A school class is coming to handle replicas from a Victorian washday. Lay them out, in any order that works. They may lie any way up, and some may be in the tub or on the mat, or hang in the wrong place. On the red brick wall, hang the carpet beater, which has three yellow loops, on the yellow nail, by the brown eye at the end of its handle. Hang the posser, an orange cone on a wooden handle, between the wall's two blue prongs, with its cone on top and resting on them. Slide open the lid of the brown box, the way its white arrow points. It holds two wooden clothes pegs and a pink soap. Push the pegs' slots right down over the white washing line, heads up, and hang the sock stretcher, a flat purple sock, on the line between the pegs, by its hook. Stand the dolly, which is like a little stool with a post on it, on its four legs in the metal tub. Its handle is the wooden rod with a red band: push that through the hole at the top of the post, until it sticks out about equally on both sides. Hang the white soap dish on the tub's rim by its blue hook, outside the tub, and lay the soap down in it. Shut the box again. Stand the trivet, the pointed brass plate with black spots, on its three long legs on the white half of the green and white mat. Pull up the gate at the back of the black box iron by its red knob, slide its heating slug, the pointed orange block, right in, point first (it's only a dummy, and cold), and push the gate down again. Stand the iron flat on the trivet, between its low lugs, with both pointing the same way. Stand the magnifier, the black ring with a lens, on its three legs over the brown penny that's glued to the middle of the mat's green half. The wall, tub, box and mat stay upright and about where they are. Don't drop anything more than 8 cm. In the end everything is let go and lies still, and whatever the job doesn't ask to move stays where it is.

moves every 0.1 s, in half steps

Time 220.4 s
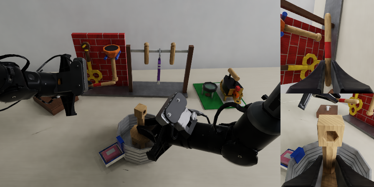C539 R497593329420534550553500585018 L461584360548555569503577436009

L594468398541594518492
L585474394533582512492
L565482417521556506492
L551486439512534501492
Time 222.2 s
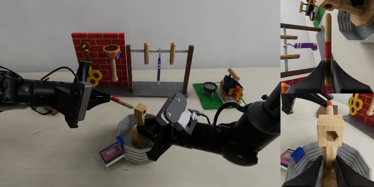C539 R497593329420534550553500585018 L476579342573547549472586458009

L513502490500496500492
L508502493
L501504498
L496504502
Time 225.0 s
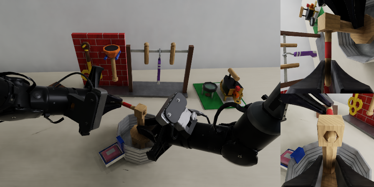C539 R497593329420534550553500585018 L485579337572548551473586457009

L529500482
L518500489
L517500490
L514500491
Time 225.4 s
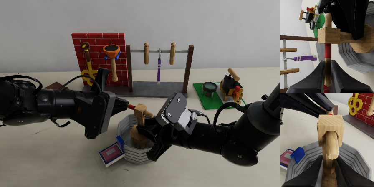C539 R497593329420534550553500585018 L488579335572548551473586457009

L516500489
L513500492
L513500492
L513500492
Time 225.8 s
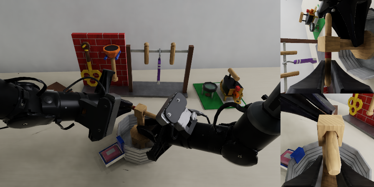C539 R497593329420534550553500585018 L491580333572548551473586457009

L514500491
L510500493
L505500496
hold
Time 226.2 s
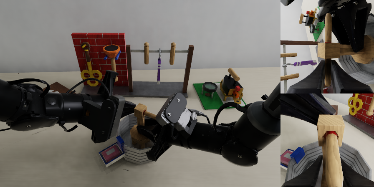C539 R497593329420534550553500585018 L492580332572548551473586457009

hold
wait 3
R500500500500500500514 L500500500500502500540
R500500500500500500513 L500500500500502500540
R500498500500500500510 L500500500500502500540
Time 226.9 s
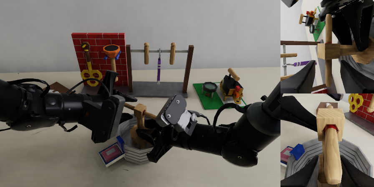C539 R498594329421536550553501585029 L492580332572548551472586457045

R499490502 L500498500500502500540
R496486502 L499498502498500499531
R496486502 L499498502501500498516
R496486502
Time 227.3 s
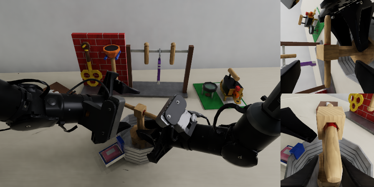C539 R498595329421536550553501585029 L493580332572548550472586457083

R498488503
R498490503
R499492502
R516488489 L480488490
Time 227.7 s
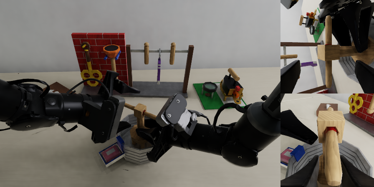C539 R497594329421535550553501585029 L493579332572548550472586458083

R534484478 L461476476
R562480467 L424458481497484500500
R578480459501502496500 L400446490496472499500
R603486470501516486500 L375442526492448494500
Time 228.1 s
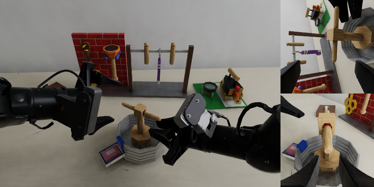C539 R506589325421534551555501584029 L483572330569546556477587457083

R621492486500528477500 L359444554489430492500
R632492527499544472500 L361452555486426489500
R637488564498554469500 L368458546485428486500
R606474582499550474500 L397468530488444486500
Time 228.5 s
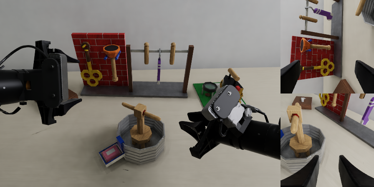C539 R527585328440543568572490569029 L459562338544546577502585448083

R577460588503540480500 L424476521491458488500
R541456571505524484500 L459486512495476494500
R523460550505512486500 L480492507498488496500
R511480526502506491500 L492496504498494499500
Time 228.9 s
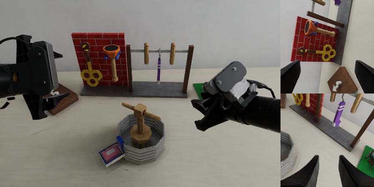C539 R534578339454545577579481558029 L452560339535547581513583446083

R503492512 L495496504
R501500506 L495496504
R501500506 L495496504
R501500506 L498496503
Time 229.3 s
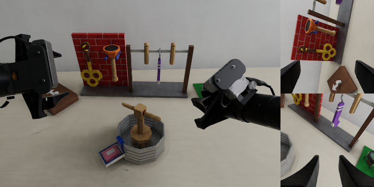C539 R534578339455545577579481558029 L451560340535547581514583446083

R501498506
R502500504
hold
hold
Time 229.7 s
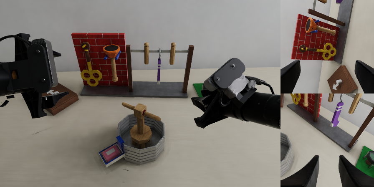C539 R535578340455546577579480558029 L451559340534547581514583446083

hold
hold
hold
hold
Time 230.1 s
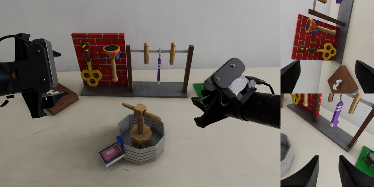C539 R535577340455546577579480558029 L451559340534547581514583446083

hold
hold
hold
hold
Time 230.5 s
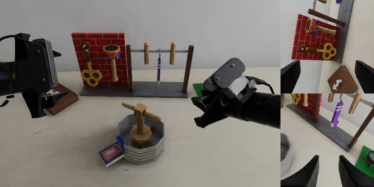C539 R535577340455546577579480558029 L451559340534547581514583446083

hold
hold
hold
hold
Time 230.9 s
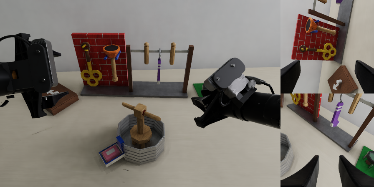C539 R535577340455546577579480558029 L451559340534547581514583446083

done
